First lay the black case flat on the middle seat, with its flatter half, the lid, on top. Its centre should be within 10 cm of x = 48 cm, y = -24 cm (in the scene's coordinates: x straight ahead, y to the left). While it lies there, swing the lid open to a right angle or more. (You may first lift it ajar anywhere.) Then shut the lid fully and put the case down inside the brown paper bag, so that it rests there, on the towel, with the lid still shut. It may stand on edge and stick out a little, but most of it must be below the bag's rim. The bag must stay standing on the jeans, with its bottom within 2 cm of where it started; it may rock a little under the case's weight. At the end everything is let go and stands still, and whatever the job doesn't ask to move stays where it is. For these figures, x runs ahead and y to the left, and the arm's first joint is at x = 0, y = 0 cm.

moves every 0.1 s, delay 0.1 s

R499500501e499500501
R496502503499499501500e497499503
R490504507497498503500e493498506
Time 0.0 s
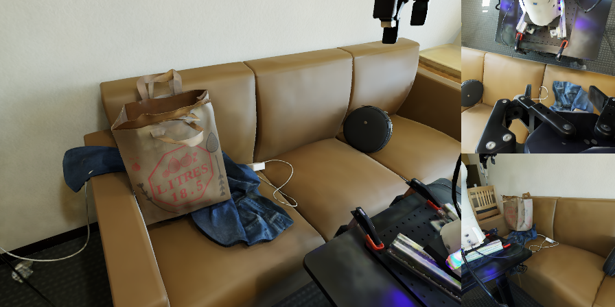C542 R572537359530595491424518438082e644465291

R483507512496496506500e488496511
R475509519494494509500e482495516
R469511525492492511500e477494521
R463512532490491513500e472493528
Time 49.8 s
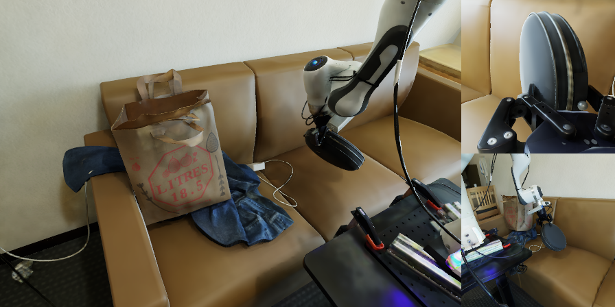C542 R600653438540591507427537442074e612499377

R473417495493516514490
R471417495494518513490
R468420494494519513490
R466423493494519513490
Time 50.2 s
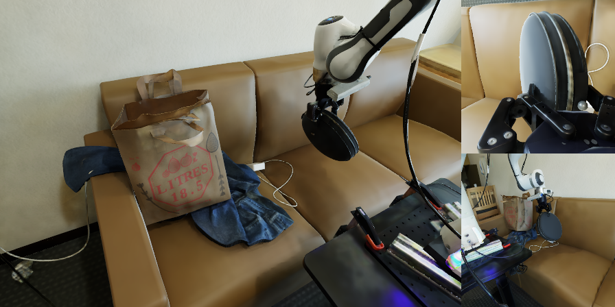C542 R590632439524597498413520455074e621487369

R463425493495520514490
R460427493495520513490
R456428494495520513490
R451430494496520513490
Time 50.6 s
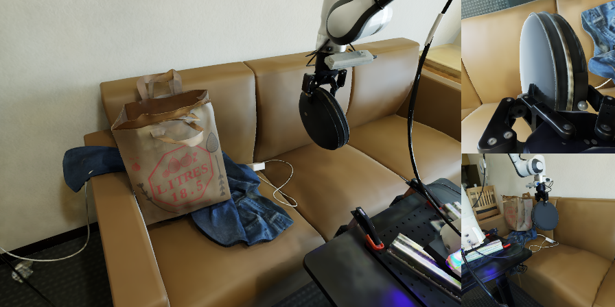C542 R579612439508599492404506473074e624478361

R447431494496521513490
R443433493497522512490
R440434492496522512490
R437436491497522511490
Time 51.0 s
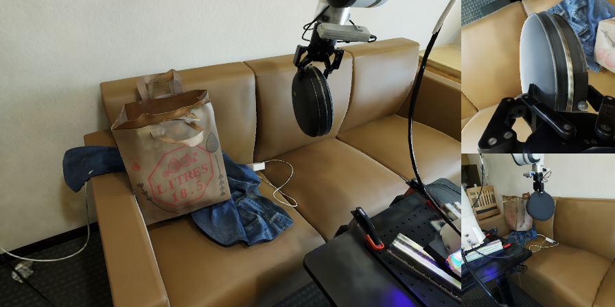C542 R565594438494599492400493493074e624473353

R435437490497522511490
R432439488497521510490
R430441487496521510490
R429442486496521510490
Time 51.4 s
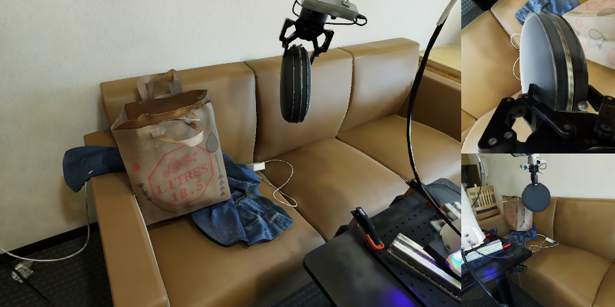C542 R549578436483598496402484514074e622471348

R428442486496521510490
R428442487497521510490
R428442487497521510490
R427442487497521510490
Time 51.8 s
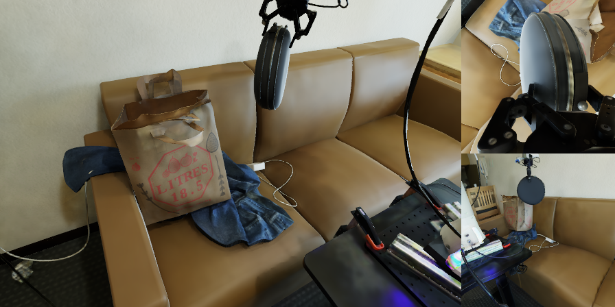C542 R530564433475597501409476533074e620470344

R445456491497515508490
R444457492497515508490
R448465494497513507490
R445467494497513507490
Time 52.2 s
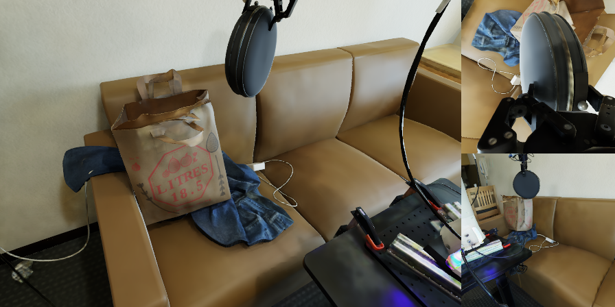C542 R515553429469595505417471547074e617470342

R442471493498512506490
R452479496498509505490
R450485496498508505490
R448489496497508505490
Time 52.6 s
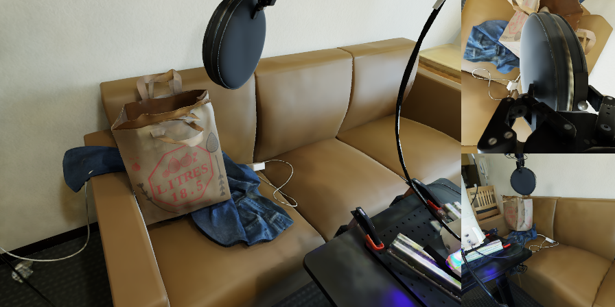C542 R503546425467594509423468555074e614470342

R442490495497508505490
R450491496497506505490
R448495495498506505490
R447498494498506504490
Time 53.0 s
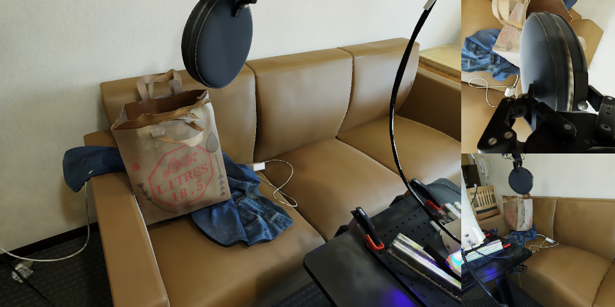C542 R492545422466593510427467560074e610473345

R443500492498506504490
R451500494498504503490
R449502493498504503490
R448503493498505503490
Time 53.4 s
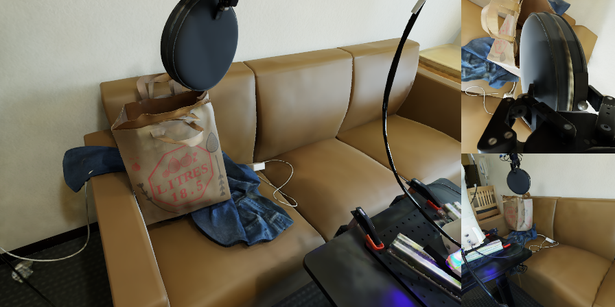C542 R481546418465593512430466563074e604477347

R445504492498505503490
R452503493497504502490
R455503493497503502490
R460503495497503501490e467525504
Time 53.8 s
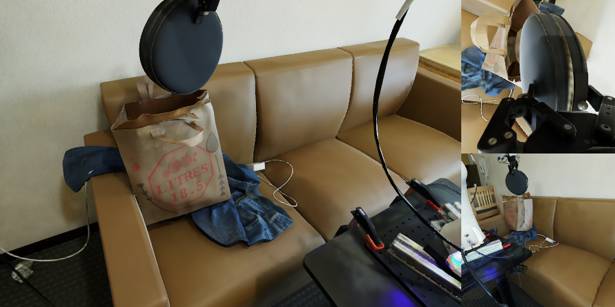C542 R470548415464592513433465565074e598481349

R464502495497503501490
R467501494498503500490
R470500492497503500490
R477499494497502500490
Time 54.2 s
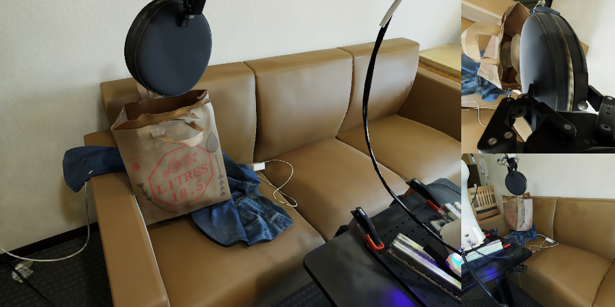C542 R463549414463592514435464567074e592485350

R480499495497502500490
R482499496
R482500495
R481500494
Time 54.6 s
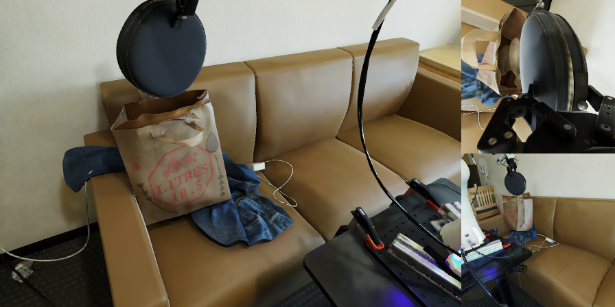C542 R459550413463592513435464567074e590488350

R481501493
R483501494498502499490
R485500495
R488499496
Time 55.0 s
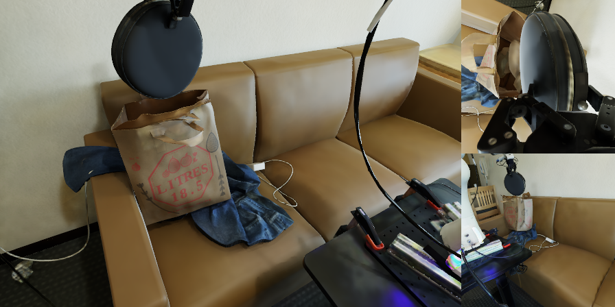C542 R457550412463592513436464568074e588489351

R490498497
R491498497
R491498496
R490497496
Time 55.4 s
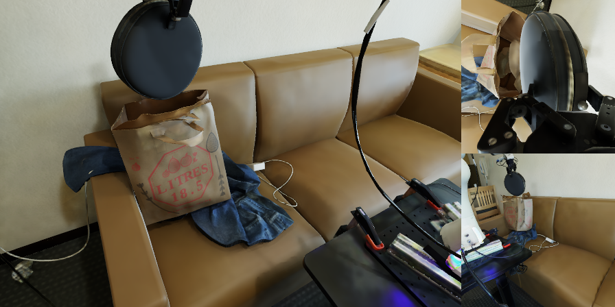C542 R456551412464592513436465569074e586491351

R491495498
R494493500
R498493502
R500495502
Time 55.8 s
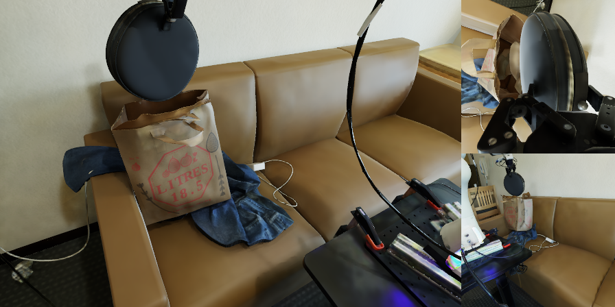C542 R454551411464593513436466569074e584493350

R501498501
hold
R501502498
R501502499
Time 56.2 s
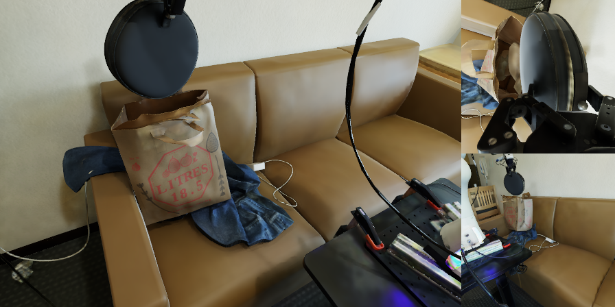C542 R454550412464592512437466570074e584493350

R501501499
hold
hold
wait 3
R501513498499500499490
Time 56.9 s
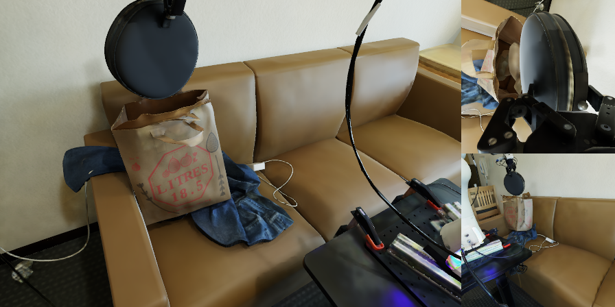C542 R454550412464592512437466570074e584493350

R501525498497500498490
R501539498495500498490
R500548499494500497490
R499541501495500498490
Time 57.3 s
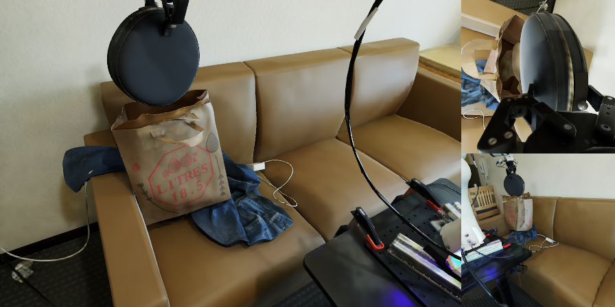C542 R454556411466594509436470570074e583494351

R498541502495501498490
R497540502495501499490
R495532502496501500490
R494535503495501500490
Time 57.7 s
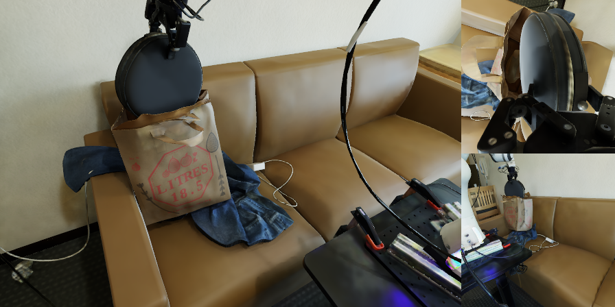C542 R455570410470595504435477572074e581499354

R493538503495501500490
R493528504496501501490
R493531504495501501490
R493532503494502501490
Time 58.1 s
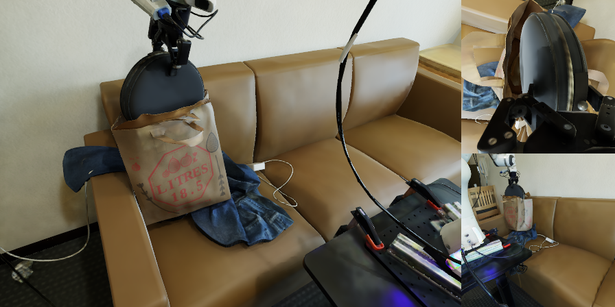C542 R456581409473596500435482573074e579504356

R494536502493502501490
R495539501492503500490
R496538501491503500490
R497535500490504499490
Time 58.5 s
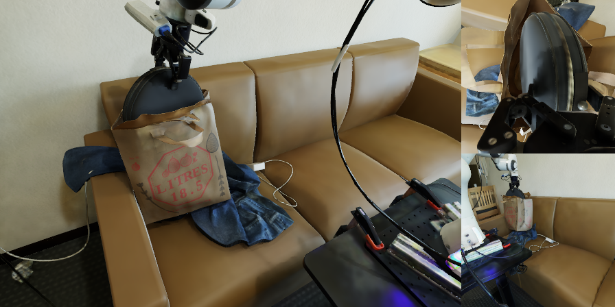C542 R456592409474596494436487576074e577510358

R499531499489505499490
R500528498489505498490
R500524498490505498490
R500522498491505499490
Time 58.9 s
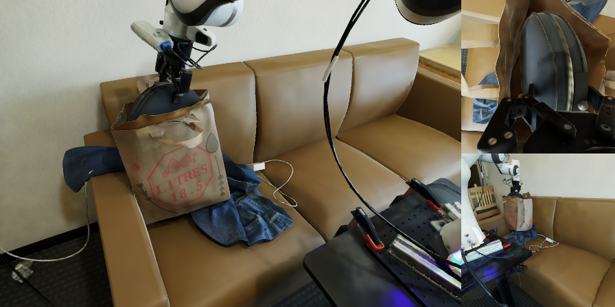C542 R457602408476596486438496578074e575517360

R498514499493504499490
R498512498494504499490
R499510498494504499490
R499510497495504499490
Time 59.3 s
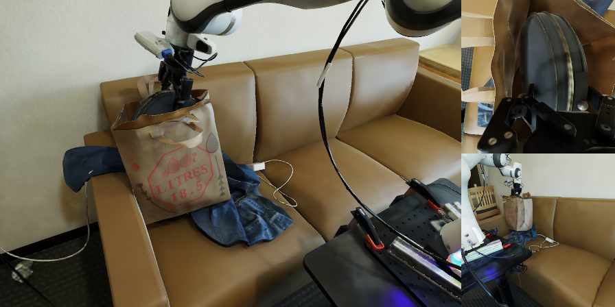C542 R458607408477596482440501580074e574522361

R499508498495504499490
R500508498496504499490
R500508498496505499490
R500508498495505499490
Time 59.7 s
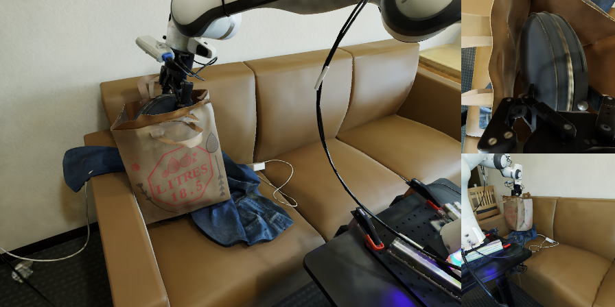C542 R458610407477595480440503580074e574524362

R500509498495505499490
R500508498496504499490
R500506498496504499490
R499504497497504499490
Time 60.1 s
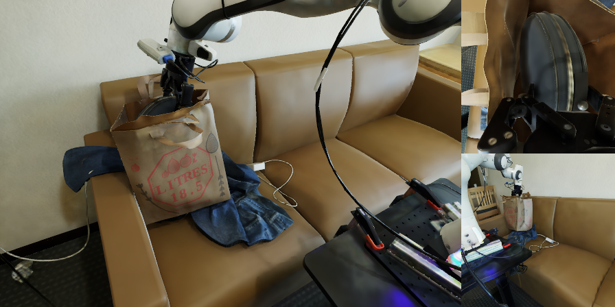C542 R458612407477595478441504581074e574525362

R499503497497504499490
R499503497497503499490
R499502497497503499490
R499502497497503499490
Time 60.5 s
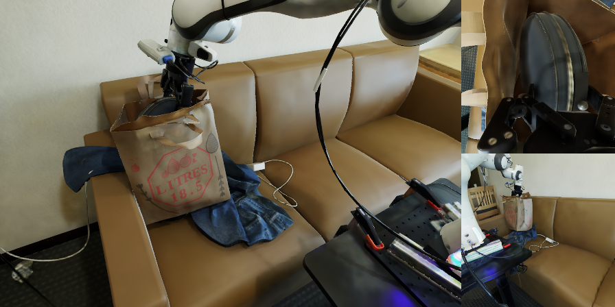C542 R458612407477595478442505581074e574526362

R500501498
hold
hold
hold
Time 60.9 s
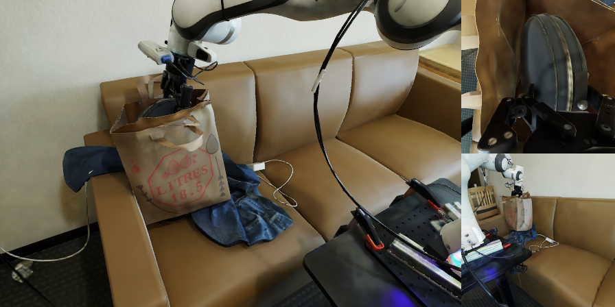C542 R458613407477594476444507583074e574527363

hold
hold
hold
R501499501501500500514
R501499501501500500509
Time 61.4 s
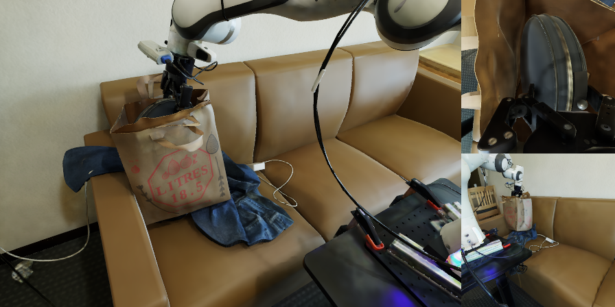C542 R458613407477594476444508583074e574527363

R501499501501500500509
hold
R503503501
R504505500
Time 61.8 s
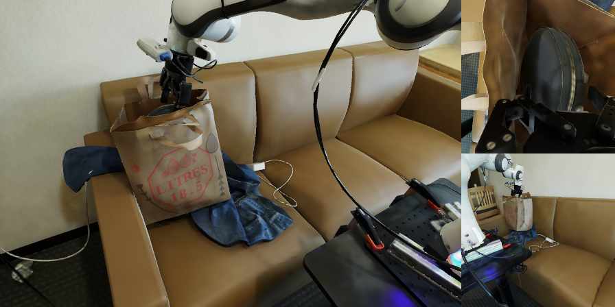C542 R457611407476594476444507583082e574527363

R504505500
R504505500
R503504501
R502502501
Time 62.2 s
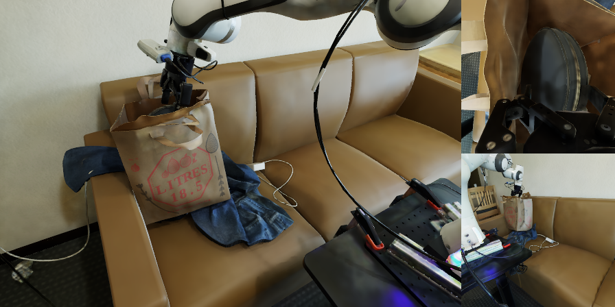C542 R458612406476594475444508583082e574527363

hold
R502488505
R503476508
R506464511
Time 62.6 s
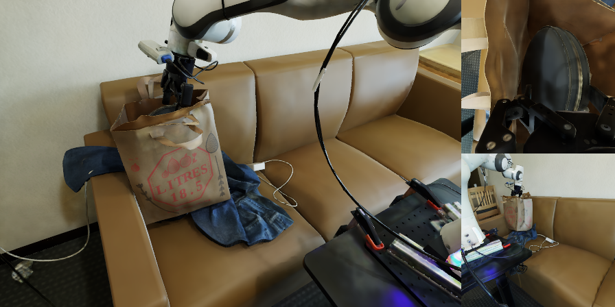C542 R458612407477594476444507583082e574526363

R509457511
R512455509
R513455506
R519451498
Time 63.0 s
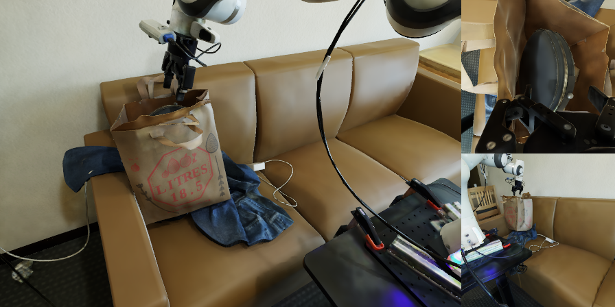C542 R460600412476594478445505583082e576520363

R525448491
R530446483497499499500
R534444478496499499500
R531453477496499499500
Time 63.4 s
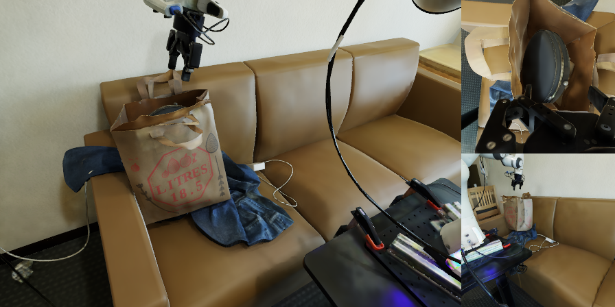C542 R465585413476595480445504583082e581510363

R527462478497499499500
R518478481497499499500
R509490484496499500500
R503497488496499501500
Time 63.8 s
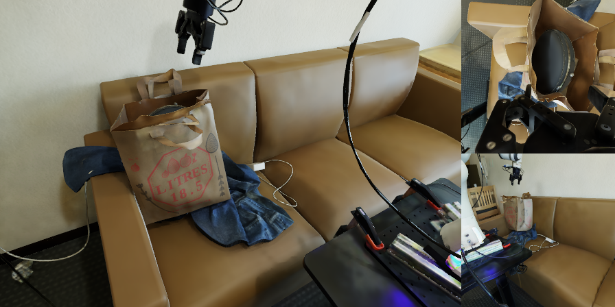C542 R472574410477595480445504583082e588498360

R499499491496499501500
R496498493496499502500
R495496493497499502500
R495496495497499502500
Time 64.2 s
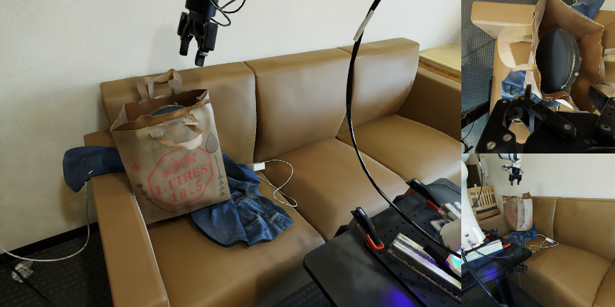C542 R474574408478595478445506583082e589496360

R496497497
R498498499
hold
hold
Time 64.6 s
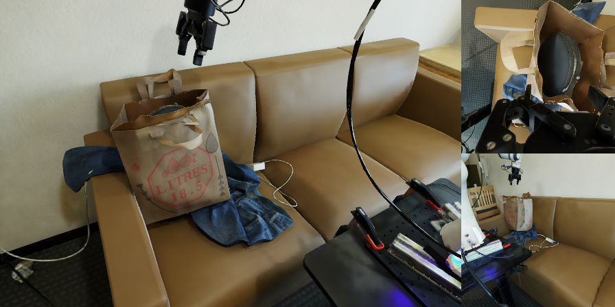C542 R473574407477594476445507583082e589496360

R499499502
R498499502
R498500502
R498501501
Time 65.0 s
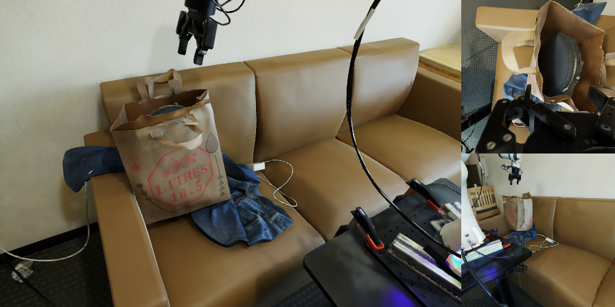C542 R473573407477594476444507582082e589496360

R498502501
R498502501
R498502501
R498502500
hold
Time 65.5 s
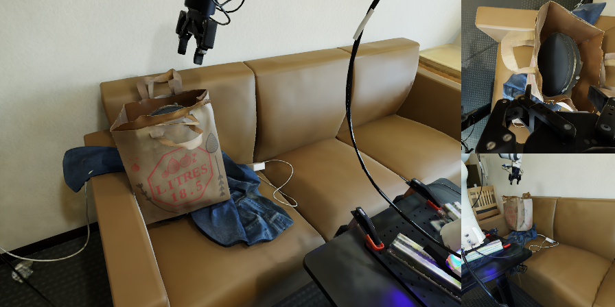C542 R473573407477594476444507582082e589497360

hold
hold
hold
hold
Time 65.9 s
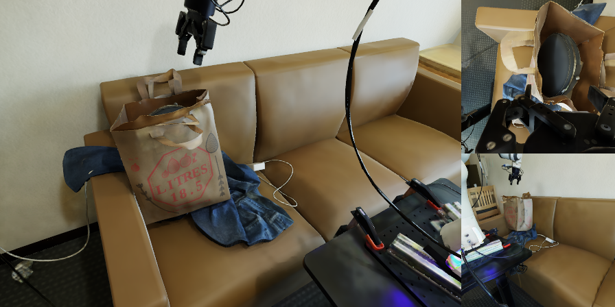C542 R473573407477594476444507582082e589497360

hold
hold
hold
hold
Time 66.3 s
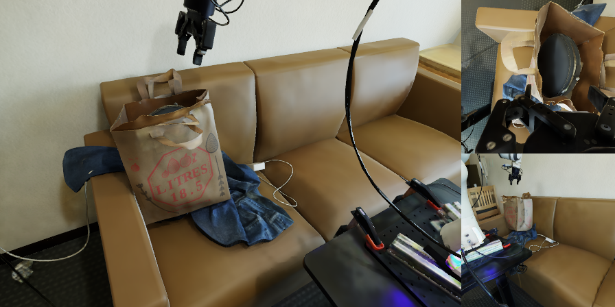C542 R472573407477594476444507582082e589497360

hold
hold
hold
hold
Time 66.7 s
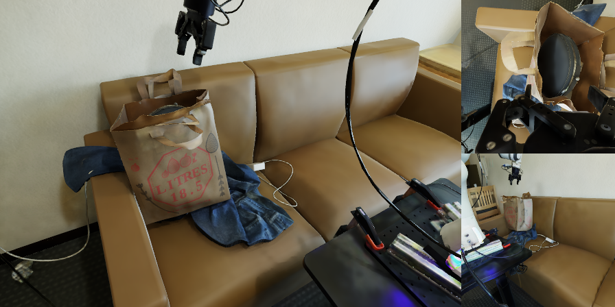C542 R472573407477594476444507582082e589497360

hold
hold
hold
hold
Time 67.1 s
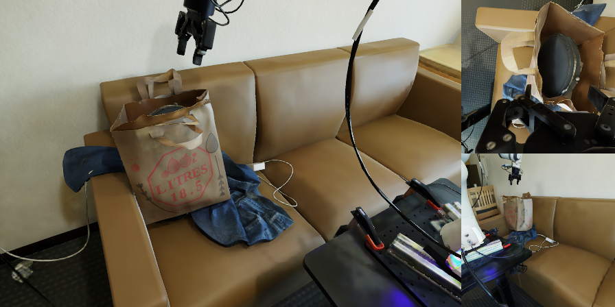C542 R472573407477594476444507582082e589497360

done
